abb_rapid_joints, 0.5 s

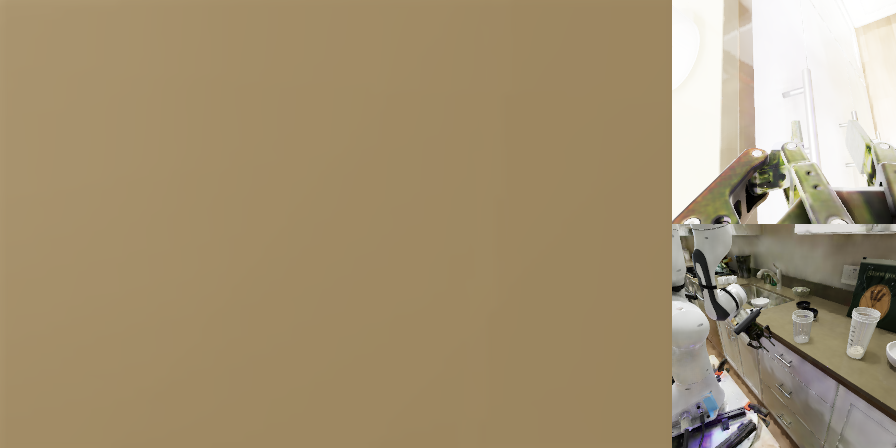R joints 8 5 26 -160 -74 128 27, 337 53 159, 36 -65 -67, -85 7 -52, 38. Camera -300 -953 882, 49 75 -44, 84 -55 0
MoveAbsJ [7.7,4.5,25.9,-159.8,-73.6,128.1,26.9], vmax, fine, tool0;
g_MoveTo 37.5;

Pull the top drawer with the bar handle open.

MoveAbsJ [10.3,17.3,25.4,-157.3,-88.9,118.6,35.4], vmax, fine, tool0;
g_MoveTo 33.7;
